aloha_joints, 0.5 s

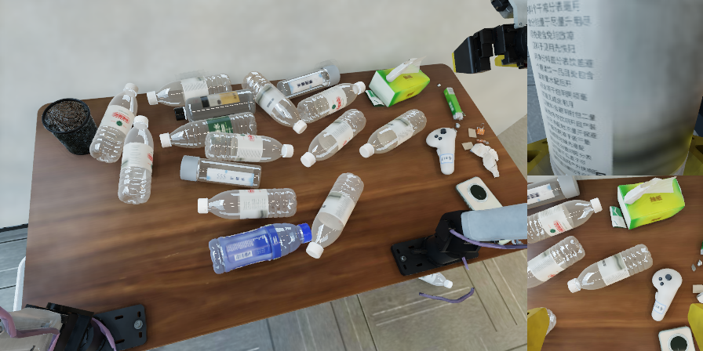R joints -12 77 97 -83 -6 -10, 274 -406 302, 47 1 -88, 0 -100 -1, 94. L joints 65 86 57 -59 2 64, 110 592 73, 4 2 -100, 1 -100 -2, 61. Camera -59 136 671, 42 -21 -88, -24 -96 12
[1.137, 1.493, 0.991, -1.030, 0.030, 1.123, 0.64, -0.204, 1.337, 1.702, -1.453, -0.107, -0.181, 1.00]

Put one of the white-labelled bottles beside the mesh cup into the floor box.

[1.173, 1.544, 1.011, -0.992, 0.074, 1.173, 1.00, -0.204, 1.337, 1.702, -1.453, -0.107, -0.181, 1.00]
